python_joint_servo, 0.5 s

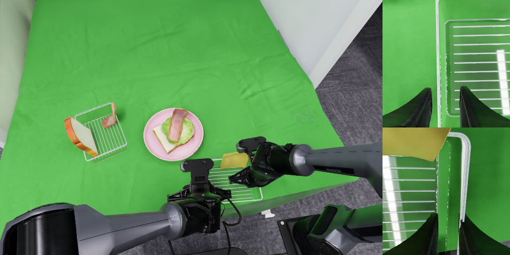R joints 38 90 -27 -19 35 54, 167 -223 34, 7 -14 -99, -3 -99 14, 18. L joints -77 115 -65 34 44 -99, 160 -42 50, 40 -2 -92, -9 -100 -2, 25. Camera 11 1 692, 49 -8 -87, -17 -99 0
right.servo_j([0.663, 1.574, -0.471, -0.329, 0.618, 0.950])
right.gripper.move(0.018)
left.servo_j([-1.344, 2.002, -1.139, 0.596, 0.766, -1.732])
left.gripper.move(0.025)

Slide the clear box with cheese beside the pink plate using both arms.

right.gripper.move(0.014)
left.servo_j([-1.328, 2.025, -1.122, 0.621, 0.725, -1.740])
left.gripper.move(0.013)
